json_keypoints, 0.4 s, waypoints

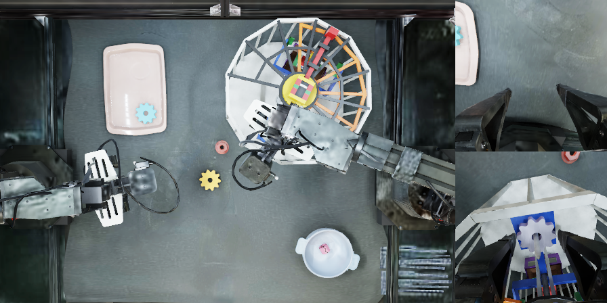R 136 -110 129, -4 1 -100, 58 82 -1, 52. L 21 237 94, 2 -10 -99, -97 -23 0, 60. Camera 113 0 897, -3 -1 -100, 0 -100 1
{"right": {"points": [141.0, -110.8, 249.0, 115.7, -138.8, 129.6, 157.0, -80.2, 128.7]}, "left": {"points": [18.1, 249.2, 213.6, -18.0, 227.6, 94.3, 60.0, 246.3, 94.3]}}

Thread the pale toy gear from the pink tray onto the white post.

{"right": {"points": [140.9, -110.9, 249.0, 112.6, -143.2, 129.6, 159.9, -76.0, 128.5]}, "left": {"points": [18.6, 249.2, 213.5, -17.8, 227.9, 94.1, 60.4, 246.7, 94.0]}}
